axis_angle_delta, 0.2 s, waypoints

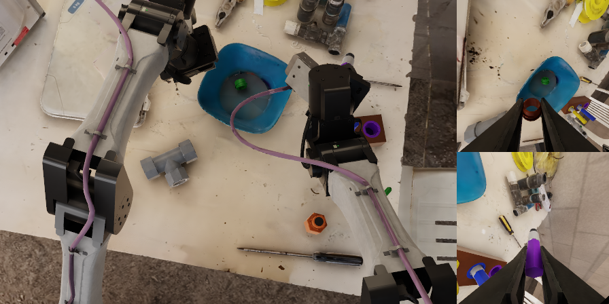R 516 -130 151, 81 -19 -56, 51 -25 82, 19. L 505 125 116, 19 -25 -95, 39 -87 31, 25. Camera 142 12 990, 23 4 -97, 17 -99 0

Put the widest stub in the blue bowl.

right position: 0.6 -2.1 -3.0; rotation: -0.22 0.89 0.40 27.9; gripper: 0.0
left position: 2.1 -3.2 1.5; rotation: 0.52 -0.69 -0.50 9.2; gripper: 1.4
